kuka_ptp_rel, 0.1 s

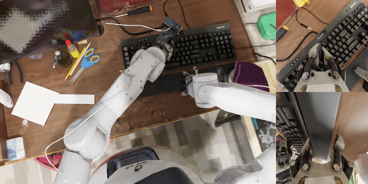R joints 11 -20 -28 -125 142 20 -65, 386 -264 24, 35 -3 -94, -93 7 -35, 60. L joints 27 -110 -22 -38 38 4 -37, 560 -241 56, 51 -56 -65, -74 -67 0, 0. Camera 169 -6 1081, 21 -5 -98, -25 -97 0

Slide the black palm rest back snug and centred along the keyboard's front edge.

R: GRIP(58.3)
L: PTP_REL {A1 -0.04, A2 -0.15, A3 -0.02, A4 0.34, A5 0.01, A6 -0.15, A7 0.16}
